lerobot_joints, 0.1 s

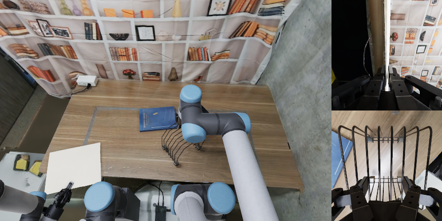R joints -179 -118 126 -97 -90 55, 283 -110 250, -1 1 -100, -81 -58 0, 57. L joints -86 -49 131 -82 -157 90, 77 494 6, 95 -32 0, 0 0 100, 4. Camera -112 -31 1023, 56 1 -83, 1 -100 -1
{"right_j1.pos": -178.5, "right_j2.pos": -118.1, "right_j3.pos": 125.9, "right_j4.pos": -97.4, "right_j5.pos": -89.9, "right_j6.pos": 55.5, "right_grip.pos": 67, "left_j1.pos": -86.0, "left_j2.pos": -48.7, "left_j3.pos": 131.0, "left_j4.pos": -82.4, "left_j5.pos": -157.2, "left_j6.pos": 90.0, "left_grip.pos": 5}

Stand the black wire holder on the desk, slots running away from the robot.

{"right_j1.pos": -166.6, "right_j2.pos": -108.6, "right_j3.pos": 113.2, "right_j4.pos": -94.6, "right_j5.pos": -90.0, "right_j6.pos": 55.5, "right_grip.pos": 20, "left_j1.pos": -86.0, "left_j2.pos": -48.7, "left_j3.pos": 131.0, "left_j4.pos": -82.4, "left_j5.pos": -157.2, "left_j6.pos": 90.0, "left_grip.pos": 0}
